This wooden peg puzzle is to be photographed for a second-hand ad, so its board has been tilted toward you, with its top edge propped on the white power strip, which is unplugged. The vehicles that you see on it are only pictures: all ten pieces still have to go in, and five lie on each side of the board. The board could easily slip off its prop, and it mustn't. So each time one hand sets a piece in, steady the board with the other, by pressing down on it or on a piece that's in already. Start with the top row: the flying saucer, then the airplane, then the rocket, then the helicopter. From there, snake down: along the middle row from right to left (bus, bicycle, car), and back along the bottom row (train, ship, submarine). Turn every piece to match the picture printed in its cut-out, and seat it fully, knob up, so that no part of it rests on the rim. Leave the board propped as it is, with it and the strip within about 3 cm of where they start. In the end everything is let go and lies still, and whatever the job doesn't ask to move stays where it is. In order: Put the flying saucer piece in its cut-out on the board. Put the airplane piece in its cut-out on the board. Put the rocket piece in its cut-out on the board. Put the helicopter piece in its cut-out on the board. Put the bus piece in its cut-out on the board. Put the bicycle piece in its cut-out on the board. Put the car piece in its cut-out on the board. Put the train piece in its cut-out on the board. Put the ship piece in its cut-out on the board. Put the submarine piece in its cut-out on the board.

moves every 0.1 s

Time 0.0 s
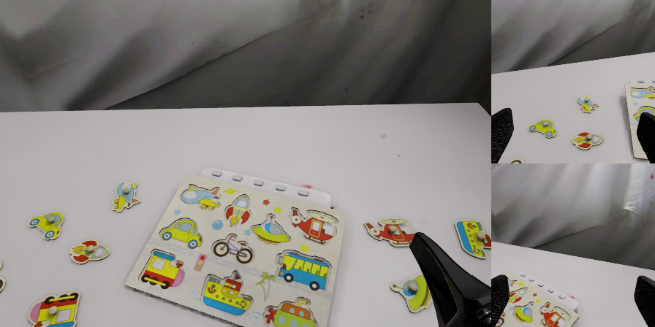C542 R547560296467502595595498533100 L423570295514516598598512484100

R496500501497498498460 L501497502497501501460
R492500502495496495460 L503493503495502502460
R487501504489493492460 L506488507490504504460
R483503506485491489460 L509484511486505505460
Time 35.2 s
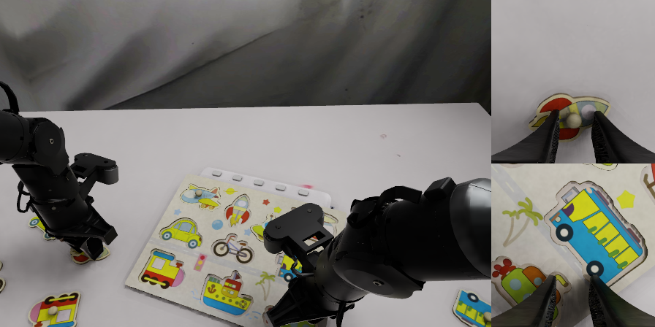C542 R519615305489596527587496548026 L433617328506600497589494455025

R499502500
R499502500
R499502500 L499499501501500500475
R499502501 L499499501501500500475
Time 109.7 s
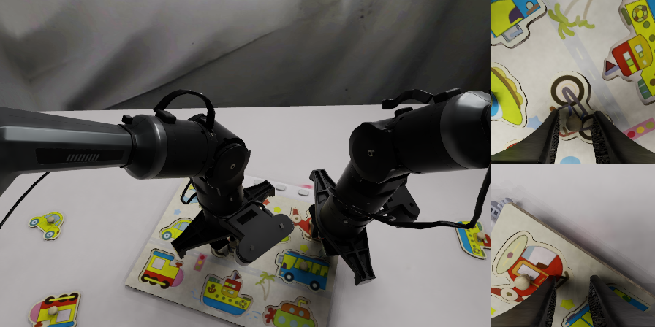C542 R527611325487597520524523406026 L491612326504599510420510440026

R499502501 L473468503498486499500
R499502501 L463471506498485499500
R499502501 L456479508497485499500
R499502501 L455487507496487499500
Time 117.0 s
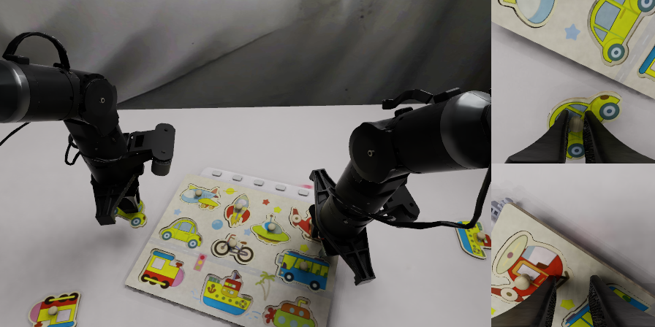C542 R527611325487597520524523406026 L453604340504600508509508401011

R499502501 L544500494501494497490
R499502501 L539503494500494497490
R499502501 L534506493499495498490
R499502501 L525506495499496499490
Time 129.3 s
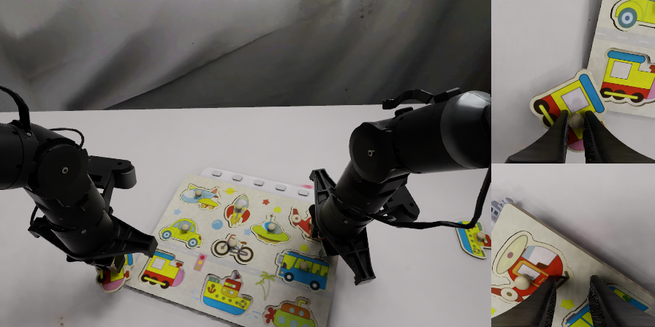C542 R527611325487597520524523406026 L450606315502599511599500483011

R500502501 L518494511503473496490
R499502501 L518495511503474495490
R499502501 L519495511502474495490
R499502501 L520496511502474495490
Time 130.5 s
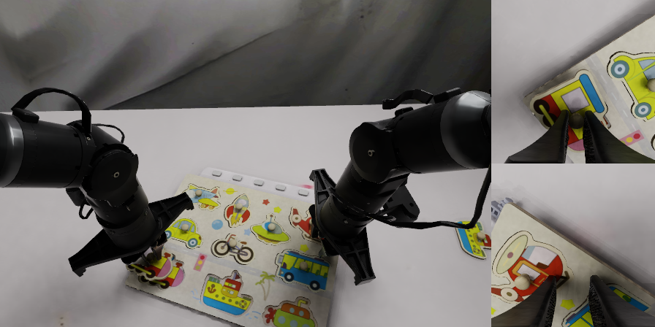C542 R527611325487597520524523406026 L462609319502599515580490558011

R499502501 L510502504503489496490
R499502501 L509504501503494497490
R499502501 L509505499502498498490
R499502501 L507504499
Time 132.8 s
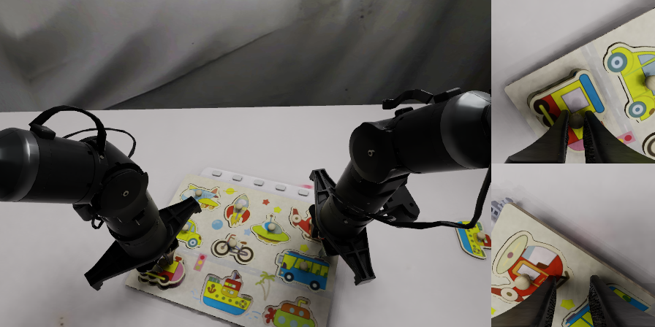C542 R527611325487597520524523406026 L465612319504598518575485564011

R499502501 L499502498
R499502501 L499502498
R499502501 L499502498
R499502501
R499502501 L500501500
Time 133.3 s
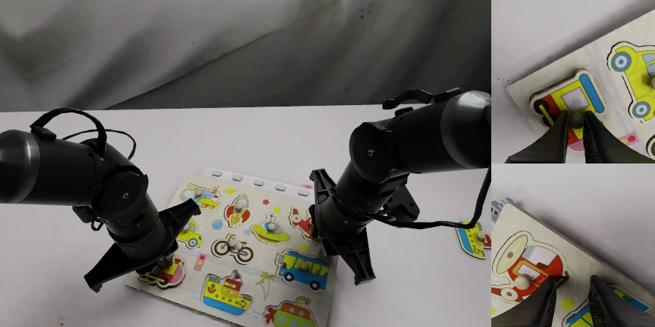C542 R527611325487597520524523406026 L465613318504598518575486564011

R499502501 L500501500
R499502501 L500502500
R499502501 L500502499
R499502501 L500504499
R499502501 L500505500
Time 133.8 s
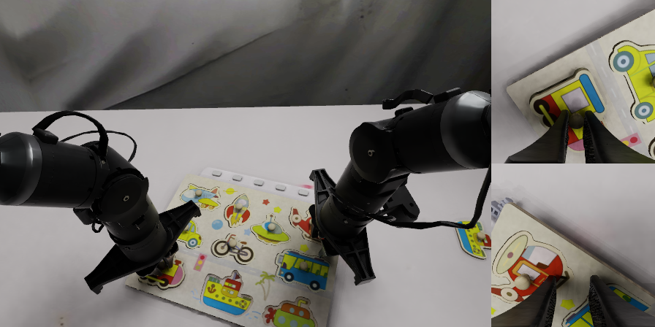C542 R527611325487597520524523406026 L465614318504598518575486564011

R499502501 L500504500
R499502501
R499502501
R499502501
R500502501
R499502501
R499502501
R499502501
R499502501 L500500500500500500516
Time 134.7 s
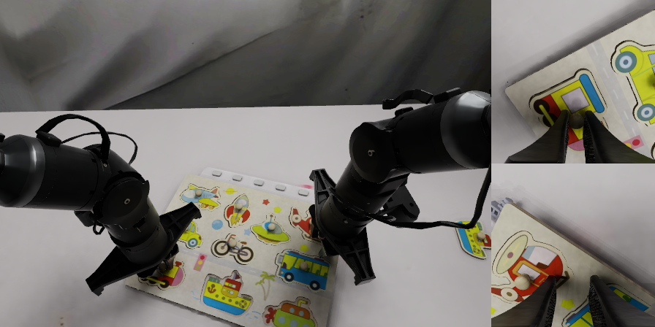C542 R527611325486597520524523406026 L465614318504598518575486564012

R499502501 L500499500500500500516
R499502501 L500497500500499499512
R499501501 L500495500
R501494500 L500490499500496497500
R502486499499501500500 L500486499500494495500
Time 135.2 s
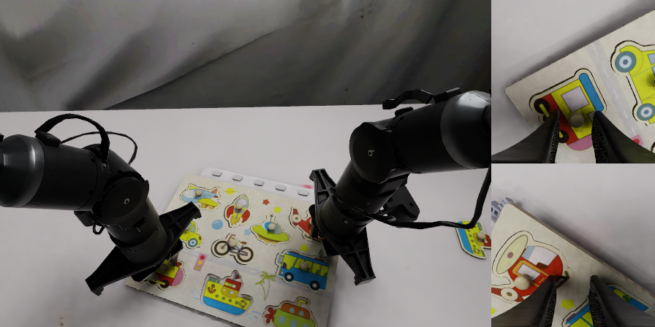C542 R527611325486597520524523406026 L465614318504598518575485564026

R514479499497502499500 L499480499500492494500
R527472499495503498500 L499477499500491493500
R525474500496502499500 L499481499499493495500
R529480502497501499500 L498485501499494496500
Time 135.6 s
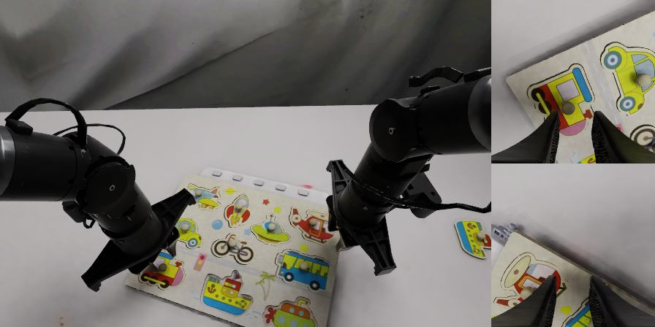C542 R534607325489598516522518404026 L465609318509598520570480569026

R534486503497500499500 L498486503499494496500
R541488504497501499500 L498484506499494496500
R531489503 L499485506500495496500
R531490503498501500500 L500487509500495496500
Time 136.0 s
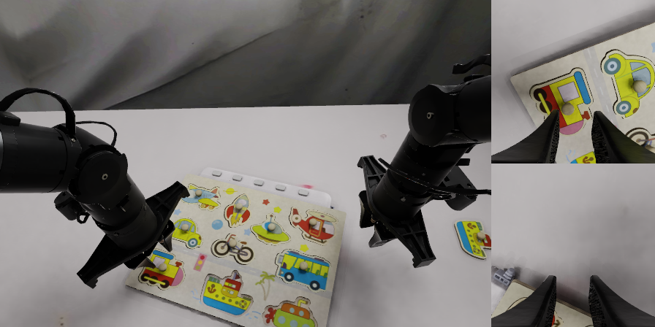C542 R546607326492599513521514403026 L464607319510598519565479573026

R534490504498501500500 L501489512500495495500
R540491505497501500500 L501489514500495495500
R530492504 L501491511500497496500
R530494503497500500500 L500493511499497496500
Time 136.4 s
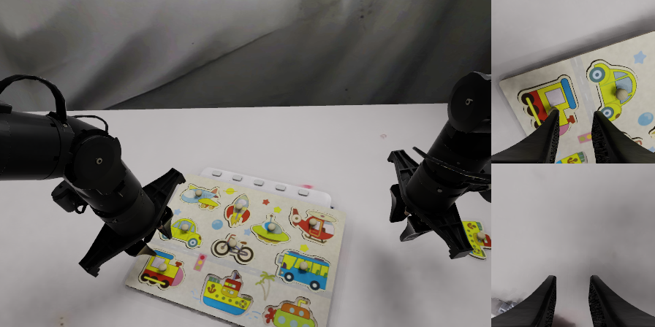C542 R558606328493599511520512403026 L464605323513597521561476575026

R534495503496501500500 L500495511499496496500
R540495504496501499500 L500495513499495496500
R531495503497501499500 L500495511499496496500
R531495502497500499500 L500496511499496496500
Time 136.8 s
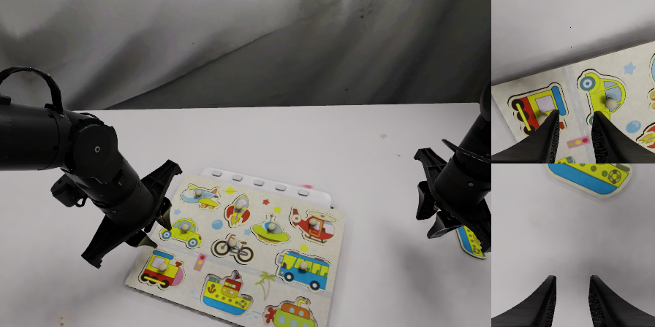C542 R569607329494600508518509402026 L464604326515597521557474578026

R536495502496500499500 L500497511499496496500
R543495503496500499500 L500498513499496496500
R534494502497500499500 L501498510499497496500
R533497502496500498500 L501501509499496496500
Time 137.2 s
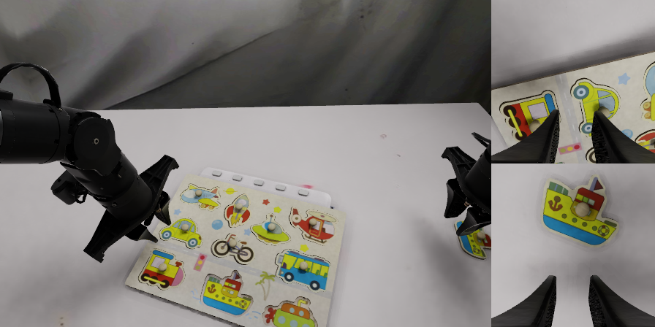C542 R581608331496600505517505402026 L463605329517596520553474581026

R534499502496500498500 L502504507499496495500
R535500502495500498500 L502505507500495495500
R529504501496501498500 L503505507501495495500
R520506500496501498500 L502505504500496495500
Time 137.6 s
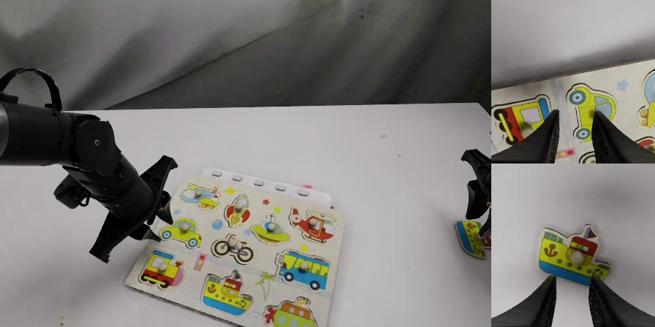C542 R591611332498600500516500401026 L464607330520596521549472583026

R514507500497500499500 L501506502500496496500
R509506501 L500508501500497497500
R506504502 L500509502
R504502503 L500509502
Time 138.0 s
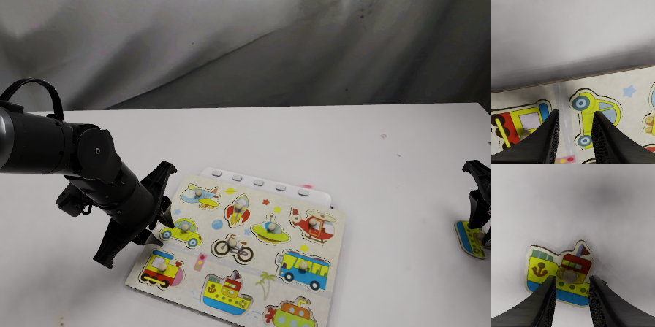C542 R593615331498600497515497401026 L464610330521595521546471584026

R503502503 L500508502
R503502502 L500508502
R502503500 L500508502
R502502500 L500507501
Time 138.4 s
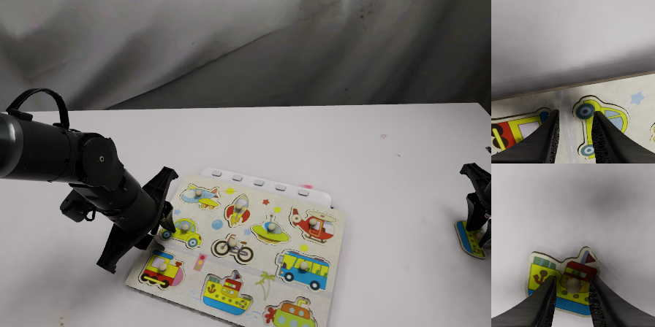C542 R593618331499600497515498401026 L464613330522595521546471584026

R502499500 L500504501
R502497500
R502497500
R502497500
R502497500
R502497500
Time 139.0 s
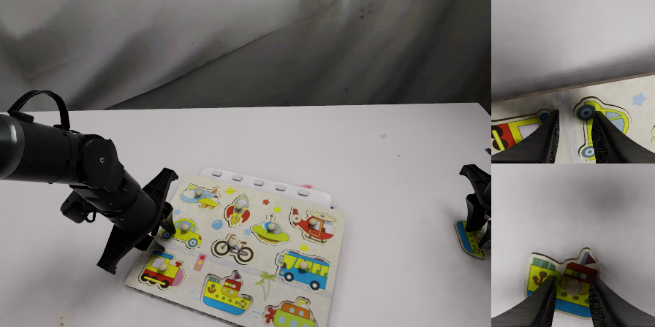C542 R593618331499600497516498401026 L464613330522595521546471584026

R502497500
R502497500
R501497500
R501497500
R501498500
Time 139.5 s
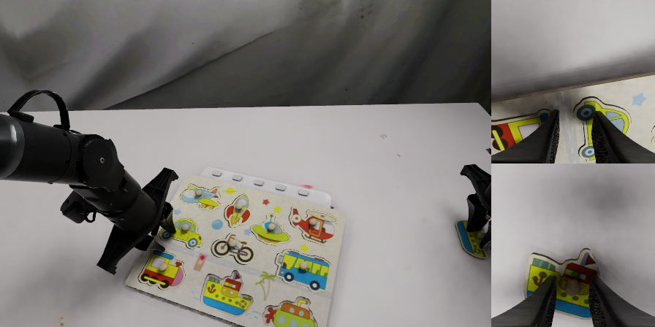C542 R593618331499600497516498401026 L464613330522595521546471584026

R500498500
R500498501
R499498501
R499498501
R500498501
R500498501
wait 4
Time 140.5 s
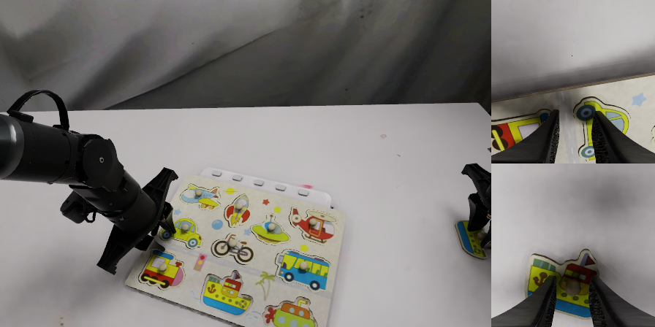C542 R594618331499600498516498401026 L464613330522595521546471584026

R499500501500500500475
R500500501500500500475
R500500501500500500488
R499500501500500500490
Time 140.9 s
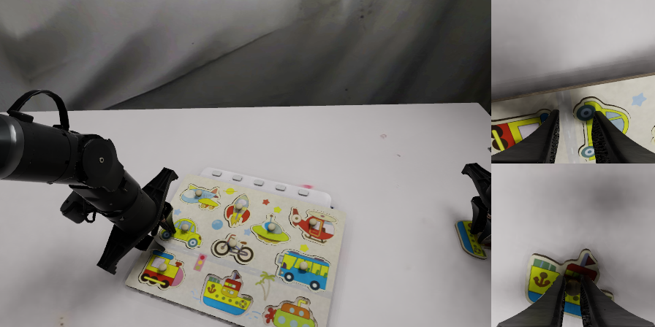C542 R594617331499600498516498401012 L464613330522595521546471584026

R499500500500500500490
R499500500500500500490
R498493500500497500490
R497485500500494500490
R487475497501488499490
R478469495501482499490
R466474492501480499490
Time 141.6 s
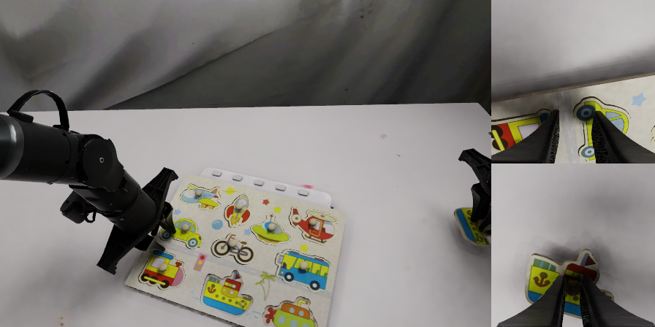C542 R590609333500600502528502404012 L464613330522595521546471584026

R459483488499481500490
R457489486499483500490
R457493485499484500490
R457495486499485499490
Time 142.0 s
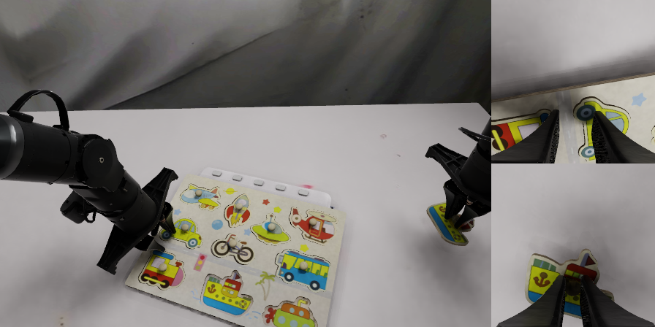C542 R576604330500600503546503411012 L464613330522595521546471584026

R457497487499485499490
R456498488500485499490
R457499489500485499490
R457499489501486498490
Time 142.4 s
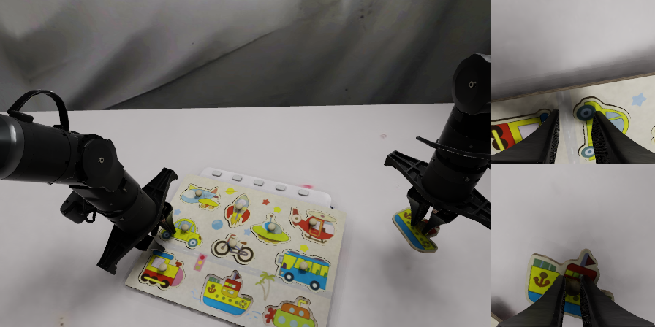C542 R561603326501600503561502421012 L464613330522595521546471584026

R458500490501486498490
R458500490501486498490
R458500491502486498490
R457500491502486498490
